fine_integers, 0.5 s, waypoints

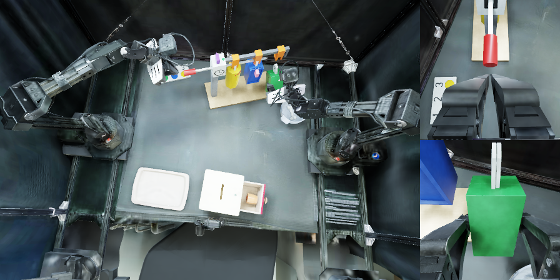R 253 -214 120, 80 28 -53, 33 -94 0, 55. L 197 176 258, 18 -62 -76, -96 -28 0, 0. Camera -275 21 1054, 27 2 -96, 7 -100 0
25300,-21384,12046,-25794,-4448,-14232,5467,19681,17596,25802,20939,-15706,7643,0

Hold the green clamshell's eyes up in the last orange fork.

26690,-20979,14840,-25976,-4160,-14605,1418,19681,17599,25787,20941,-15711,7618,0
